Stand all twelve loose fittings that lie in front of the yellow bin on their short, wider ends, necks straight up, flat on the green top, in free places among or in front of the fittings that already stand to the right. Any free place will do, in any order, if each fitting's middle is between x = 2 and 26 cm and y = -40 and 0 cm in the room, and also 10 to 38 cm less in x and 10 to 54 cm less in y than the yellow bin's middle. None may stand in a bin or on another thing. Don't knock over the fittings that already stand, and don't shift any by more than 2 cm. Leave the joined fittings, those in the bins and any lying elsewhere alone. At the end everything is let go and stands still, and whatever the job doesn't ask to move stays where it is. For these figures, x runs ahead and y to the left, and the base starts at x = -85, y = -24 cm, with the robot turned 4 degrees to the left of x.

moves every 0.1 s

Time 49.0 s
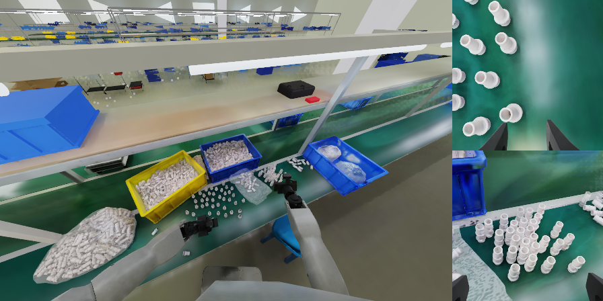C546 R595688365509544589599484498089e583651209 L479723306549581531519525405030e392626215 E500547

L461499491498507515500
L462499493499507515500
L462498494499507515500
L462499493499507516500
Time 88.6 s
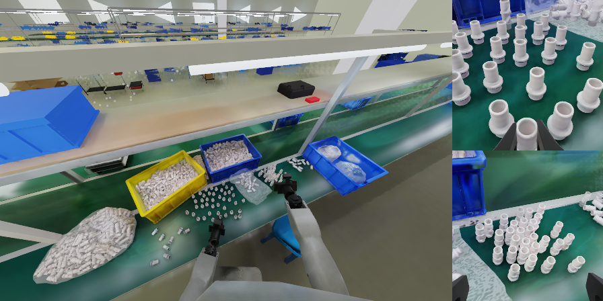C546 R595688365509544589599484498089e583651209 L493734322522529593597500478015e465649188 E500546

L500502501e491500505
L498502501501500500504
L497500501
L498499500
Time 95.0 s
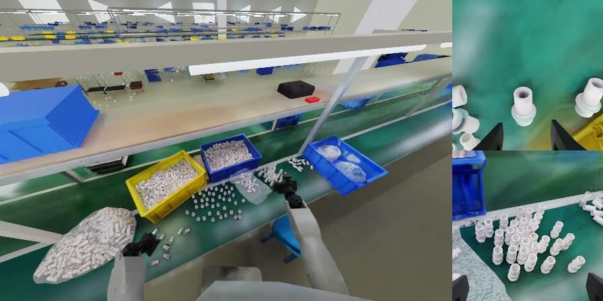C546 R595688365509544589599484498089e583651209 L398735288511591541415488551036e458649188 E500546

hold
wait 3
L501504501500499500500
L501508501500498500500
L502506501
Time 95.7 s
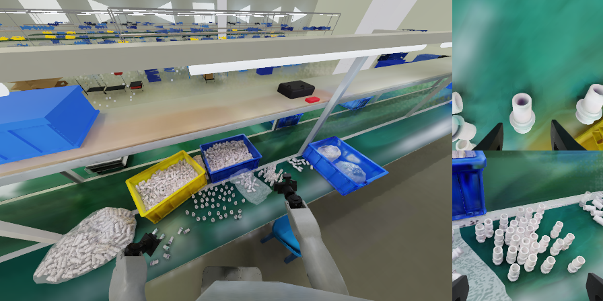C546 R595688365509544589599484498089e583651209 L398737288511591541414487550036e458649189 E500546

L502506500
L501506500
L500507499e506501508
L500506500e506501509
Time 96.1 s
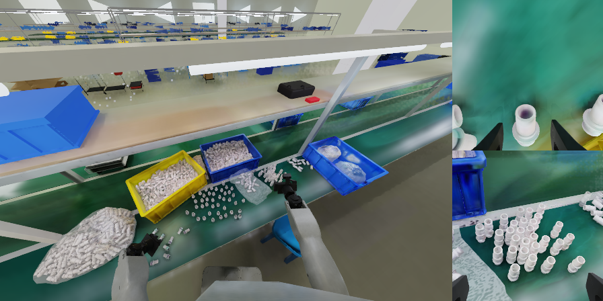C546 R595688365509544589599484498089e583651209 L398740288510591541414487550036e459650190 E500546

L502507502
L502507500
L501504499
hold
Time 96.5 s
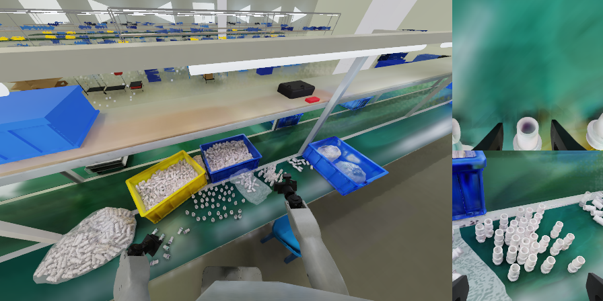C546 R595688365509544589599484498089e583651209 L399742288510591541414488550036e460650192 E500546

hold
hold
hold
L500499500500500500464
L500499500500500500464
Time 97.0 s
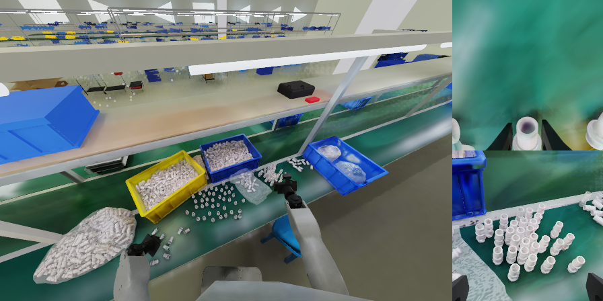C546 R595688365509544589599484498089e583651209 L399742288510591541414487550019e460650192 E500546

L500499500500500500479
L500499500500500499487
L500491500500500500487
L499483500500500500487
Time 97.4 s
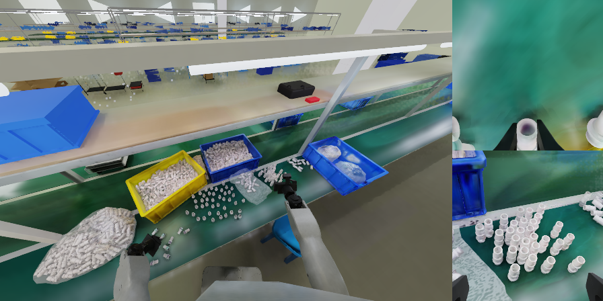C546 R595688365509544589599484498089e583651209 L399740289511590541414487550015e460650191 E500546

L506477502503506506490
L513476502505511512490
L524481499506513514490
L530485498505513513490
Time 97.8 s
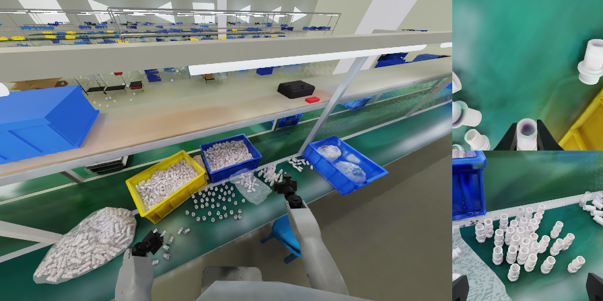C546 R595688365509544589599484498089e583651209 L404732291503588547426470560015e463648183 E500546

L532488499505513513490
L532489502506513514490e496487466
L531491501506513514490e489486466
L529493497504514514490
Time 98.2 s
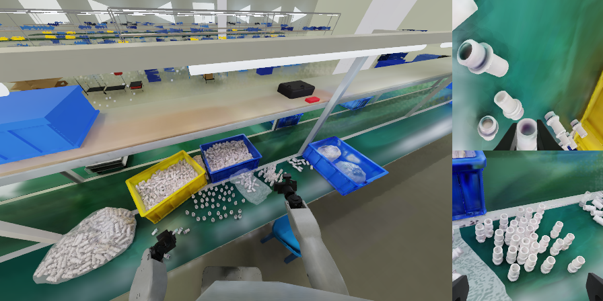C546 R595688365509544589599484498089e583651209 L421729294497583555446452569015e464644172 E500546

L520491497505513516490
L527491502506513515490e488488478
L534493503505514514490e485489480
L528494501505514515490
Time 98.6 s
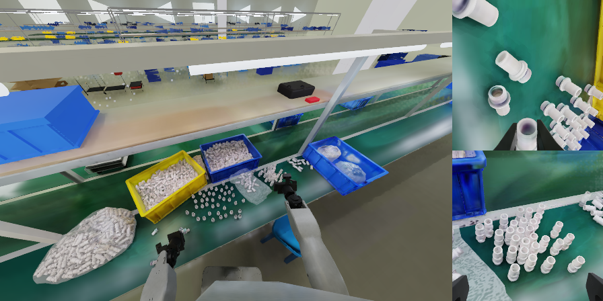C546 R595688365509544589599484498089e583651209 L434726296491577564472437572015e462640164 E500546

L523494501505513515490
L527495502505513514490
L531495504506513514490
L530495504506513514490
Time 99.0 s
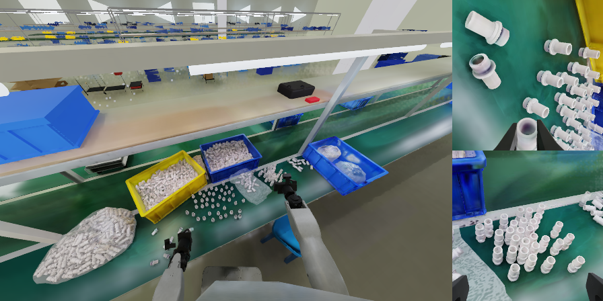C546 R595688365509544589599484498089e583651209 L445724298489568572499427569015e459639161 E500546

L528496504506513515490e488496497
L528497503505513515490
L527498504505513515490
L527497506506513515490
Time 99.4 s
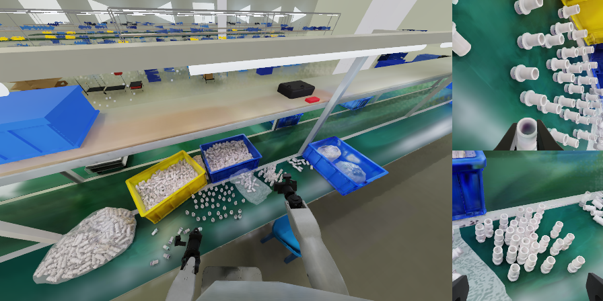C546 R595688365509544589599484498089e583651209 L458723299490560580527425560015e456638161 E500546

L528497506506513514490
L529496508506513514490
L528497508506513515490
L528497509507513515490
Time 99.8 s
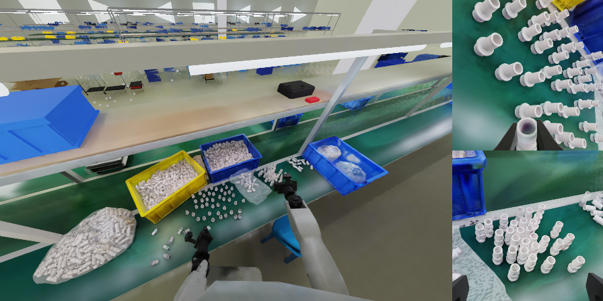C546 R595688365509544589599484498089e583651209 L472722302494551586553428546015e453639163 E500546

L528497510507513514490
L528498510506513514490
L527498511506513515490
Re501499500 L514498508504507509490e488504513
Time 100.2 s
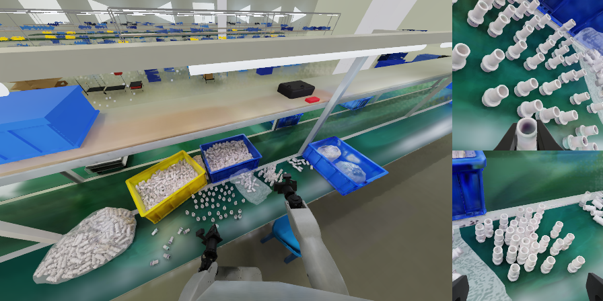C546 R595688365509544589599484498089e583651209 L485722305502543590572437528015e451642168 E500546

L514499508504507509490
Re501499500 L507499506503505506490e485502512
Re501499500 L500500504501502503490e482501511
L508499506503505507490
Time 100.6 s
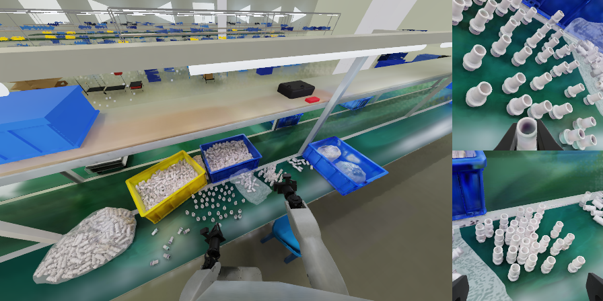C546 R595688365509544589599484498089e583651209 L489722307505540592579442521015e446643173 E500546

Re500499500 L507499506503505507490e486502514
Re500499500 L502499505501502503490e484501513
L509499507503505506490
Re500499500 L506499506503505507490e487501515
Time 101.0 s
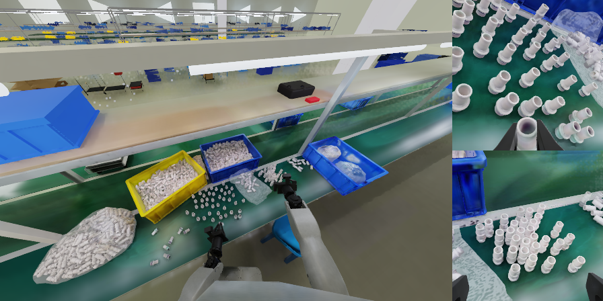C546 R595688365509544589599484498089e583651209 L493723308509537592584448513015e442644178 E500546

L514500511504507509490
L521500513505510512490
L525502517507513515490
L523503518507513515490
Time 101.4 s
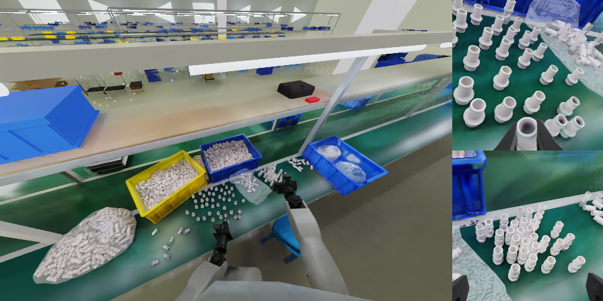C546 R595688365509544589599484498089e583651209 L503723312518532593593462495015e441646186 E500546

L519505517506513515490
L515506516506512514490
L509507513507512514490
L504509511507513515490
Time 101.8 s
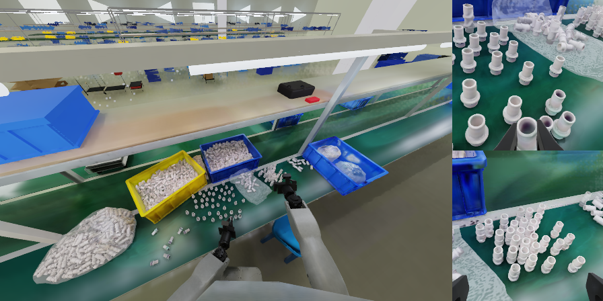C546 R595688365509544589599484498089e583651209 L511726317529528591595483475015e441648196 E500546

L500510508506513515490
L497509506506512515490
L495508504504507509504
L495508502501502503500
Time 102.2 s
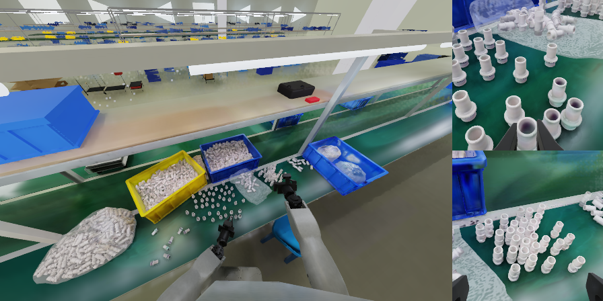C546 R595688365509544589599484498089e583651209 L511730319537528589592500462015e438649202 E500546

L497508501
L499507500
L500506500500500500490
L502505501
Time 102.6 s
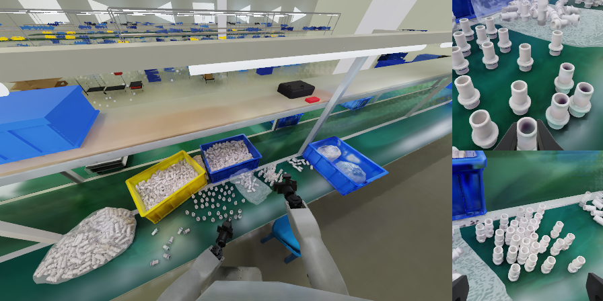C546 R595688365509544589599484498089e583651209 L510734318537529588592501462015e438649203 E500546

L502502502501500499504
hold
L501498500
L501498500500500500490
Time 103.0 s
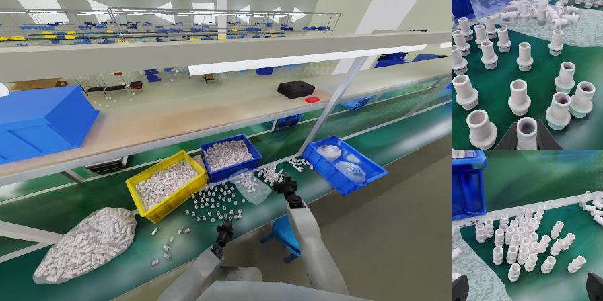C546 R595688365509544589599484498089e583651209 L510735319537528589592500462015e439649204 E500546

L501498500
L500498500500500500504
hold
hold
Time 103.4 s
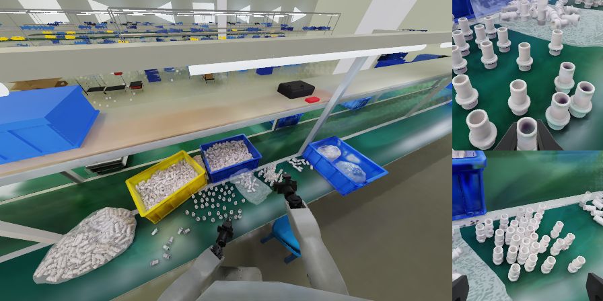C546 R595688365509544589599484498089e583651209 L510735319537528589592500462015e439649204 E500546

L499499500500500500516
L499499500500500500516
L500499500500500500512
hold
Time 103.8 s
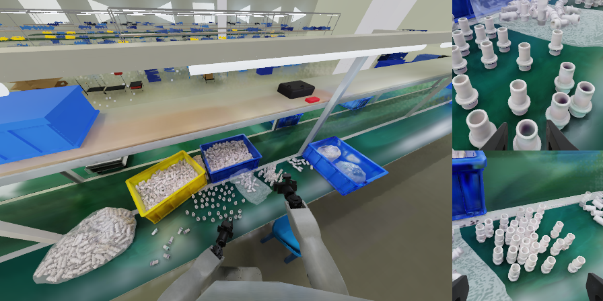C546 R595688365509544589599484498089e583651209 L510735319537528589592500462029e439649203 E500546

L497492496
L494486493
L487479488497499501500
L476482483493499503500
